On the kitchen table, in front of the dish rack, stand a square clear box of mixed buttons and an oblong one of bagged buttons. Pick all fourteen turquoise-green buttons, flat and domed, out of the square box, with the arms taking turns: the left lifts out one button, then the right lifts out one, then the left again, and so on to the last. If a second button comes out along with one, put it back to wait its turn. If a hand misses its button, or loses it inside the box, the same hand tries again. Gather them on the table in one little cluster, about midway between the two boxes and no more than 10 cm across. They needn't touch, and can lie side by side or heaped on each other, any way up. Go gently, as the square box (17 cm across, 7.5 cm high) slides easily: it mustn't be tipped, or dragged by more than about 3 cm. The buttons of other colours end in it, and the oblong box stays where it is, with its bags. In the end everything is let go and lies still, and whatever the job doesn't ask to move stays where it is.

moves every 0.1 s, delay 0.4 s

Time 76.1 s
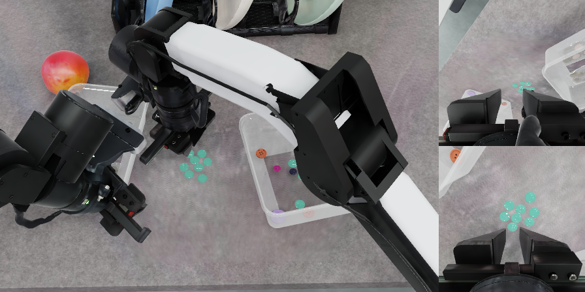C557 R481675360503600505440506420019 L468655328533589531432500573029

R513491497502503500511
R511492499502503500507
R508495501502502500500
R508497500502502500500
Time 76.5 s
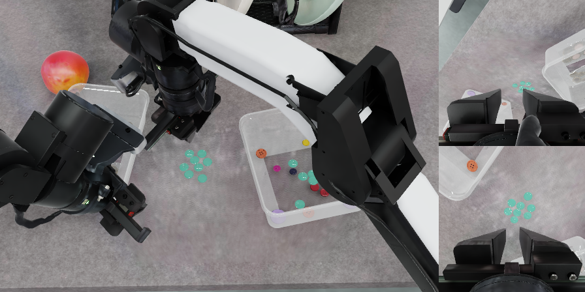C557 R483664358502600506440506421020 L468655328533589531432500573029

R507497500
R506496501502502500500
R507497501
R507498501502502500500
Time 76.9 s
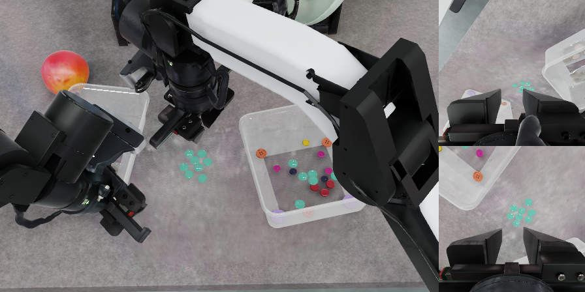C557 R487661356501600507438506422029 L468655328533589531432500573029

R504500502
R502501503
R502502503
R502502503
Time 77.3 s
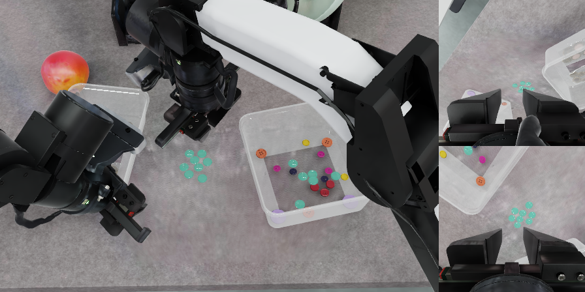C557 R489659355500600508437506422029 L468655328533589531432500573029

R501501503
R501502503
R502501503
R501501502
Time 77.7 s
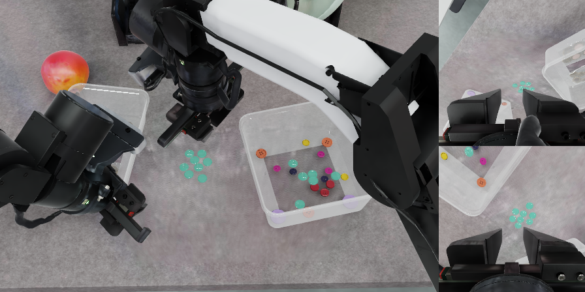C557 R489659355499600509437506422029 L468655328533589531432500573029

hold
hold
R513498494501502501500
R527494488503504503500
R531489489504505505500
